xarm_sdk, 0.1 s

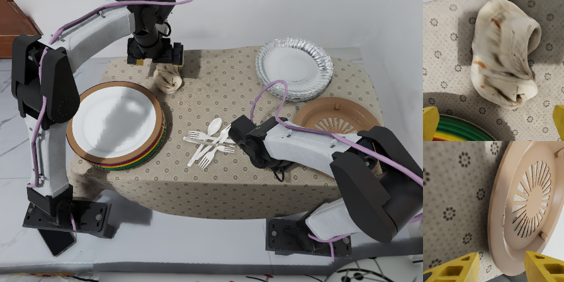R 209 -273 55, 39 -60 -70, 37 -59 71, 36. L 433 127 103, 24 -1 -97, 4 -100 2, 94. Camera -113 -76 784, 42 4 -91, 9 -100 0
right.set_servo_cartesian([208.6, -272.6, 54.7, 134.5, -0.6, 32.7])
right.set_gripper_position(328)
left.set_servo_cartesian([433.0, 126.6, 103.5, 178.9, -13.7, 2.8])
left.set_gripper_position(850)

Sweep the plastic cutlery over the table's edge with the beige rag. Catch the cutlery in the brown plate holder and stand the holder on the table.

right.set_servo_cartesian([206.4, -278.3, 55.3, 130.7, 0.0, 33.6])
right.set_gripper_position(321)
left.set_servo_cartesian([437.2, 119.1, 96.3, 180.1, -13.8, 3.5])
